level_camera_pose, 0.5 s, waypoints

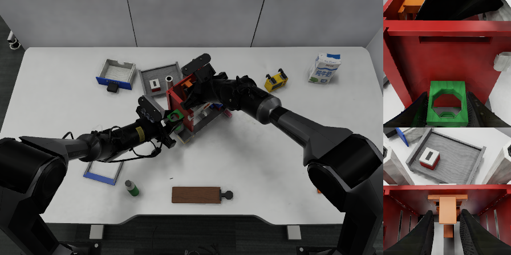R -2 702 450, -46 73 51, 75 1 67, 24. L -50 746 382, 66 49 57, 65 0 -76, 32. Camera 840, 0 90 43, 100 0 0
R500676362454573551575501567024 L487686346566549557565500424032

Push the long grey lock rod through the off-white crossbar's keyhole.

R505666357452570553575501567032 L487686346566549557565500424000
